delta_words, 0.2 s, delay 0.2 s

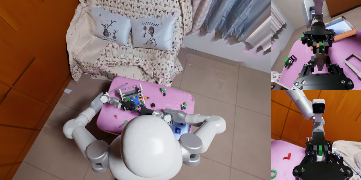R -7 1051 267, -96 -15 25, 29 -41 86, 17. L -23 1082 286, 96 15 -24, -28 41 -87, 28. Camera 1262, -1 93 37, 100 2 0

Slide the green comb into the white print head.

R up 6 near 3 tipaway 0 open 2 L right 0 tipaway 0 close 28
